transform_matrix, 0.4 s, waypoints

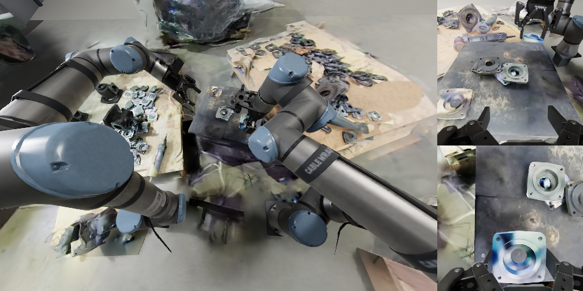R 421 -126 60, 13 14 -98, 98 -18 10, 76. L 544 124 84, -19 -74 -65, -98 22 4, 88. Camera 96 -23 567, 38 5 -93, 5 -100 -3
right matrix: 0.160 0.979 0.129 0.421 0.974 -0.178 0.141 -0.126 0.161 0.103 -0.982 0.060; gripper: 0.076
left matrix: -0.110 -0.976 -0.190 0.544 -0.638 0.216 -0.739 0.124 0.762 0.040 -0.646 0.084; gripper: 0.088

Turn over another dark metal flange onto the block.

right matrix: 0.216 0.976 0.012 0.412 0.976 -0.216 0.010 -0.135 0.013 0.010 -1.000 0.035; gripper: 0.053
left matrix: -0.143 -0.977 -0.157 0.544 -0.655 0.212 -0.725 0.128 0.742 -0.001 -0.671 0.082
